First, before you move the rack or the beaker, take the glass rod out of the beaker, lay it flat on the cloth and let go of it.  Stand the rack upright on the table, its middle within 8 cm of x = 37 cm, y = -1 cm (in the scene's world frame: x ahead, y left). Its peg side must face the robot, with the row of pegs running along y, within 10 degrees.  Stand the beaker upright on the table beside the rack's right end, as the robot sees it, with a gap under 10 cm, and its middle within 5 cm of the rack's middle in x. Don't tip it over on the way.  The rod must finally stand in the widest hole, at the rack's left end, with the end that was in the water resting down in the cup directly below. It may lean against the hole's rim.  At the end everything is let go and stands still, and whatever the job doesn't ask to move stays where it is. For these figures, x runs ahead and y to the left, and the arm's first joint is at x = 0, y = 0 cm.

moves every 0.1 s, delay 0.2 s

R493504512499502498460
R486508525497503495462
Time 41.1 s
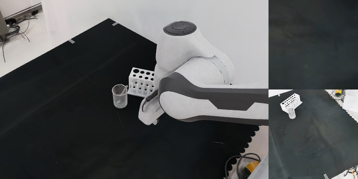C548 R525647357500600498571502570078e604558280

R485509527497503495478
R484508527496503496500
R486505525497504497509
R483508530495504495500
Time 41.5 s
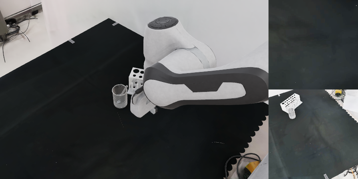C548 R520650366505600494574500567039e594554290

R486508523496503496500
R487506521496503497500
R487505523496504497500
R482510531494504496500
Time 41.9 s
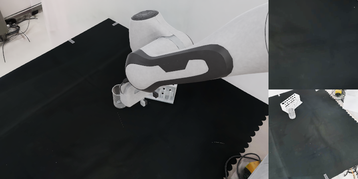C548 R514653375509599488578500563039e582553303

R485509524496502497500
R487506521496503497500
R487504522496504497500
R481509532494504496500
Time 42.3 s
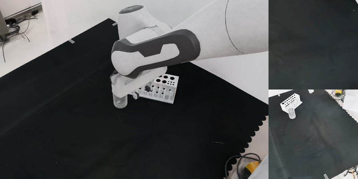C548 R509657385513598482581500559039e571555314

R485510524496503497500
R487505521496503497500
R487504522496504497500
R482509532494504497500
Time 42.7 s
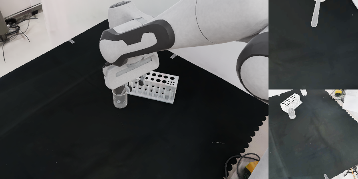C548 R503660394517596476583500555039e562560325

R486510524495503498500
R487506521495502498500
R486504522495503497500
R481511531494505496500
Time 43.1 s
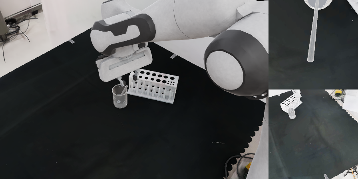C548 R497663404519593468586500551039e554568336

R486511523496503497500
R487509521496503498500
R486507521495503498500
R484513526494504498500
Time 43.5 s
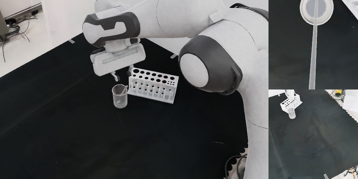C548 R492667413521590462588500547039e546578346

R487515522495503498500
R491510512497502499500
R495509506
R497513504499501499500
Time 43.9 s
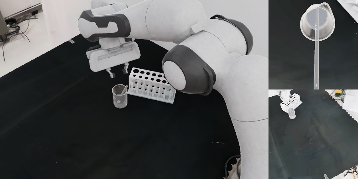C548 R487672422521587455590500543039e542589353

R497512504
R496508504
R497506503499501500500
R498507502
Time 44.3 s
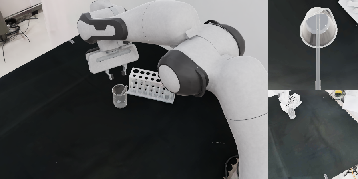C548 R486677423522586455590500543039e540593356

R498508503498501499500
R497507503
R497504502
R499501501
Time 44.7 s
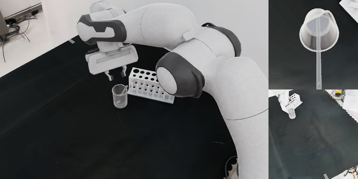C548 R485679424522585453591500542039e539596357

hold
hold
hold
hold
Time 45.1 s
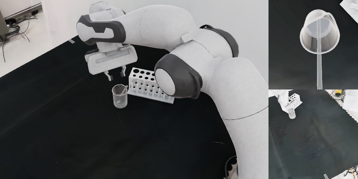C548 R485680424522585453591500542039e539597358

R506512494500501501494
R511522490501502501494
R513525488502502501490
R506512493
R502506495
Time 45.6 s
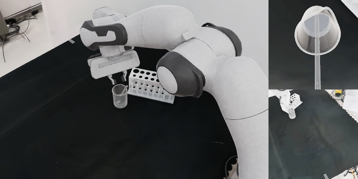C548 R488687421520586453592500539030e540595357

R502509495
R504513494
R503511495
R502505496
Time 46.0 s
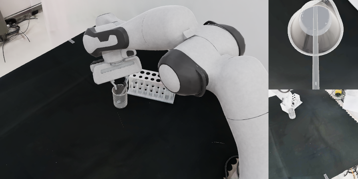C548 R489691419520586453592500539026e541593356

R502504497
R502505497
R501506497
R501507497
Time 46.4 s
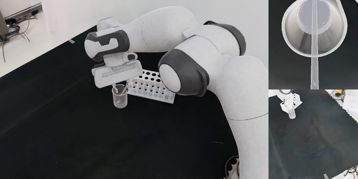C548 R490693418520586453592500539026e541592355

R501505498
R500502499500501500494
R500500500500501500494
R500499500500500500487
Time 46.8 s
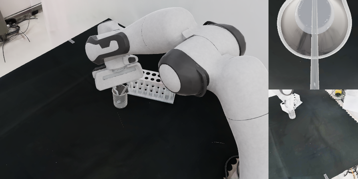C548 R491695416520586453592500539024e540592355

R500499501500500500491
R500499501500500500491
R500500500500500500495
R500500500500500500495
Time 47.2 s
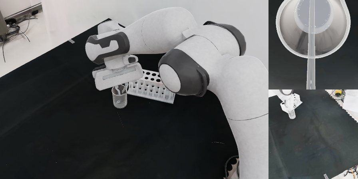C548 R490694417520586453592500539007e541592355

R500500500500500500495
R500500500500500500504
hold
hold
hold
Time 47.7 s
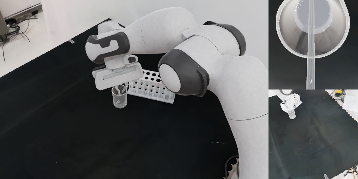C548 R490694417520586453592500539007e541592355

R502484497
R503467493
R505448489502497501500
R506444487503495501500
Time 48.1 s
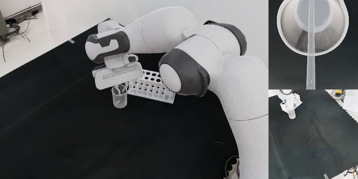C548 R491689416520586453592500539007e542588353

R505454487506490502500
R503462488508485504500
R495475487509483505500
R489482484509484505500
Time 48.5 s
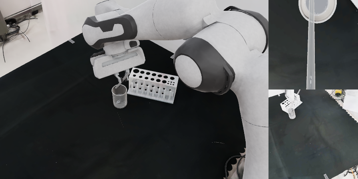C548 R492668411522590462586501552007e547576343

R483498485509484506500
R481509485508483506500
R483518486507484507500
R484521488507484508500
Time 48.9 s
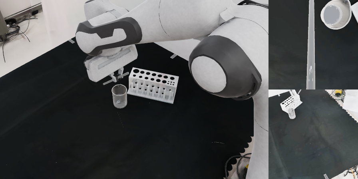C548 R485665405521595479570501571007e550569335

R487522490507484508500
R488523490507484508500
R487523490506484509500
R487523490505483509500
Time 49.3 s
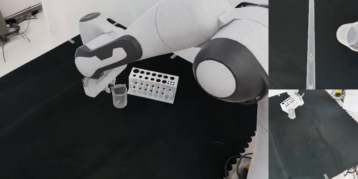C548 R479674400513599491552500586007e550567333

R488523490504483509500
R487524491504484510500
R487526492503484511500
R487526492502484511500
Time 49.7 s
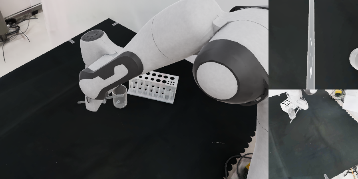C548 R473684397501600500529500596007e549568333

R486525491501484510500
R486524491501484510500
R487525491500484511500
R488525491500483511500
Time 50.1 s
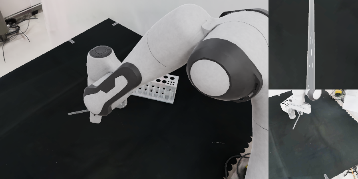C548 R468694393487599500505500600007e547572338

R489525492499483511500
R488525492498484511500
R489526493497484511500
R490527495497484511500
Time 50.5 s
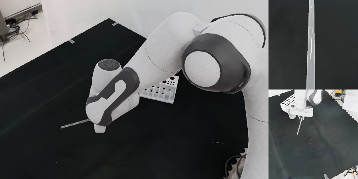C548 R463705389473596494481500598007e548579348

R491527496496484511500
R492525496496485510500
R494515499498490507500
R495512499498494505500
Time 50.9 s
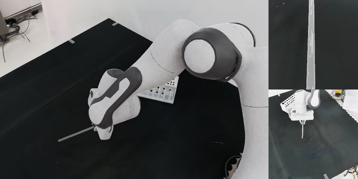C548 R461717387463591482458501591007e551589360

R495510498499495503500
R496513498498495503500
R497509501499496503500
R497504501499497502500
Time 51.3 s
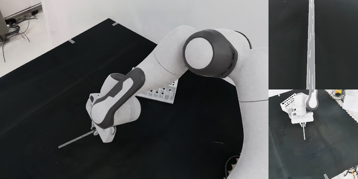C548 R460723386460589477451501587007e554597366

R498503500499498502500
R498504499
R498504500500499502500
R498502501
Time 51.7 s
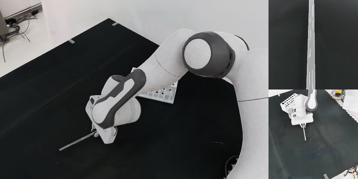C548 R460725386459588474449501586007e554600368

R497501501500499501500
R497501500
R498501500
R498501500500499501500
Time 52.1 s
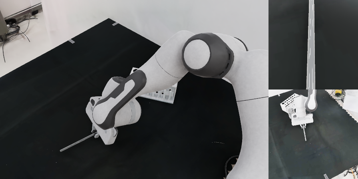C548 R460727386459588474448501585007e555602369

R498502500
R498503500500499501500
R498503500
R498503500
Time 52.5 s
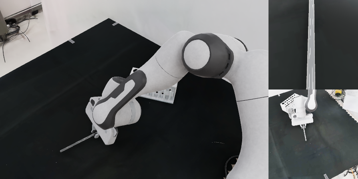C548 R460727386459587474447500585007e555602369

R498503500
R498503500
R498503500
R498503500
R498503500
R498503500
R498503500
R498503500
R498503500
R498503500
R498503500
R498500500
R498497500
R498497500499499501514
R498496500499499501506
R498494501500500501535
R498493501500500501527
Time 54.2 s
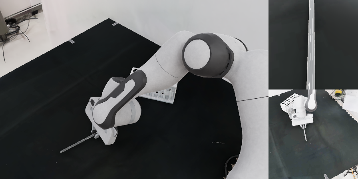C548 R459726386459587473446501584018e555602369

R498481500501501500519
R500469500501503499500
R505453504502507496532
R510447507502510495532
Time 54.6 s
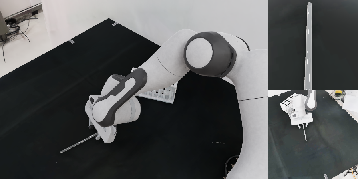C548 R459720387459588475448500585045e556597367

R520452518503512493521
R529462526503512493500
R531479529503510494500
R527489525502509495500
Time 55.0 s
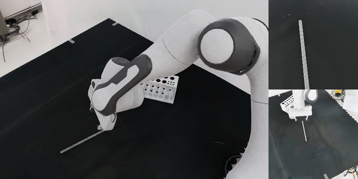C548 R466701394464592485463500593078e559582358

R523495522501508495500
R513495514501505497500
R515495515501505497500
R519497519501507496500
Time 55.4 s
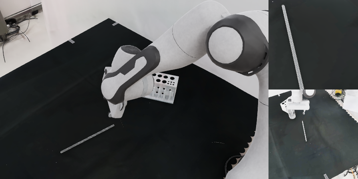C548 R477698404468594491474501596078e562577354

R527496527502508494500
R516496517501504496500
R513496514501504497500
R518497518501507496500
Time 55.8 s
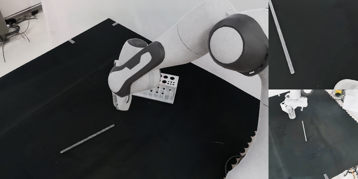C548 R485697413473596495483501599078e563575352

R527496528501508495500
R515496516500504496500
R513497514500505497500
R518497519501507496500
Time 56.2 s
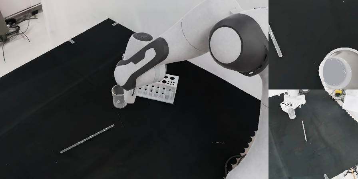C548 R493696421478597497492501600078e564575352

R527496527501508494500
R516497517500505496500
R512497515500505496500
R518498519500507496500
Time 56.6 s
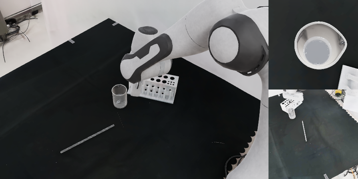C548 R502695429483599500502501600078e564575353

R527497528500508494500
R516498518500504497500
R512498515500504497500
R517498519499507496500
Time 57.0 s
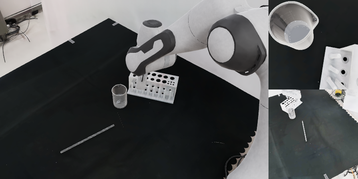C548 R510694437489599501511500599078e565576354

R525497526499508495500
R516498519500505496500
R509499512500503497500
R510499511500504497500
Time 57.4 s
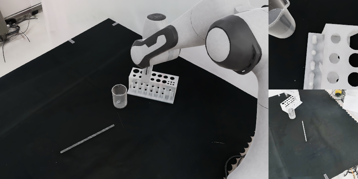C548 R518693445494600501520501598078e565577356

R512498514499504497500
R510499511499503498500
R505499507
R505499506500502499500
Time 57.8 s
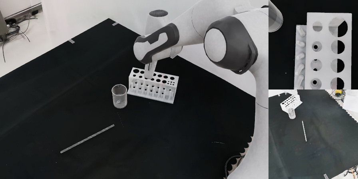C548 R522692449498600500525501597078e565579357

R505500506
R504500506500502498500
R504500506
R504499506500501498500
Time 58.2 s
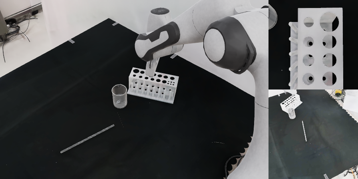C548 R524692451499600500528501596078e565579358

R502499504
hold
hold
hold
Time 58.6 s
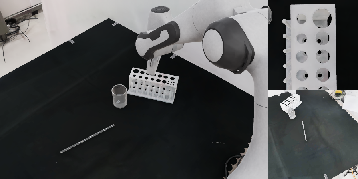C548 R526691453500600499529500596078e565580358

hold
hold
R499514501
R499526502
R498531503500499501500
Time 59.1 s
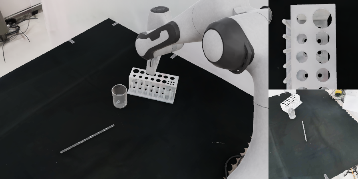C548 R526692453501600499529500596078e565581359

R499515503
R500506501
R501507500
R501514499
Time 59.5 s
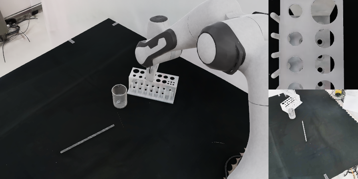C548 R525701454500600500528500596078e564586363

R500513500
R500508501
R500504501
R500505501
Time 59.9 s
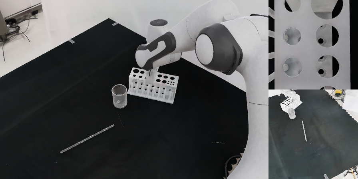C548 R525706453500600499528501596078e564588364

R500507500
R500508500
R500505501
R500501501501500499494
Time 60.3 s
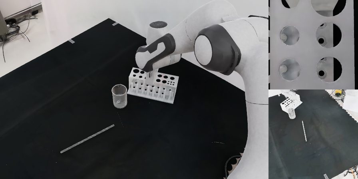C548 R525709453500600499528501596078e563589365

R500499501500500499494
R500500499500500500489
R501500499500500500489
R501499500500500500494
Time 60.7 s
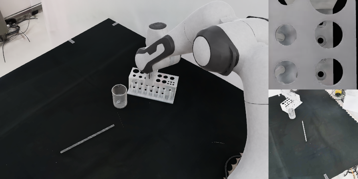C548 R525709453500600500528500596071e563590365

R500500500500500500494
R500500500500500500494
R500499500500500501504
hold
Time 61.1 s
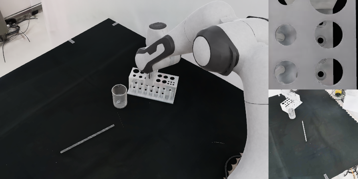C548 R525709453500600500528500596071e563590365

hold
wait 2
R500484499
R500467499
R501449499
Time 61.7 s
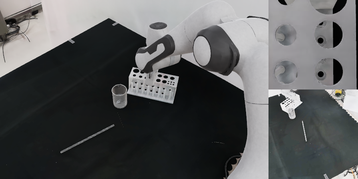C548 R525708453500600500528500596071e564587364

R500444499
R500447498499497500500
R500448497499495500500
R498458480500491500500
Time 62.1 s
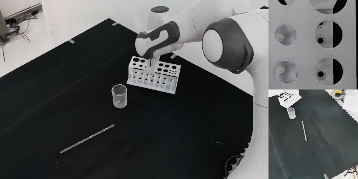C548 R525686453500600500526500597071e566578356

R495468464500488500500
R494489455500488500500
R495499461500489500500
R496505467500490500500
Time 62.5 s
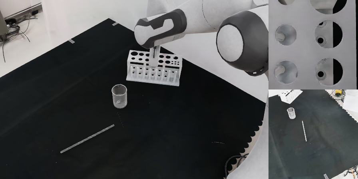C548 R523672441500600500511500599071e568569346

R495505466500490500500
R494503465501490500500
R495504465501490500500
R498503480500494501500
